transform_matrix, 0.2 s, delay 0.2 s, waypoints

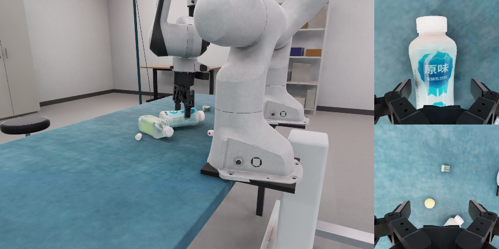R 325 -245 301, -1 -1 -100, -100 -1 1, 85. L 273 7 52, 4 4 -100, -76 65 0, 85. Camera -152 842 276, 42 -87 -27, -90 -44 0
right matrix: 0.011 -1.000 -0.010 0.325 -1.000 -0.011 -0.010 -0.245 0.010 0.011 -1.000 0.301; gripper: 0.085
left matrix: -0.648 -0.761 0.038 0.273 -0.760 0.649 0.040 0.007 -0.055 -0.003 -0.998 0.052; gripper: 0.085

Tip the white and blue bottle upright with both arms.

left matrix: -0.627 -0.779 0.025 0.280 -0.778 0.628 0.025 0.001 -0.035 -0.004 -0.999 0.032
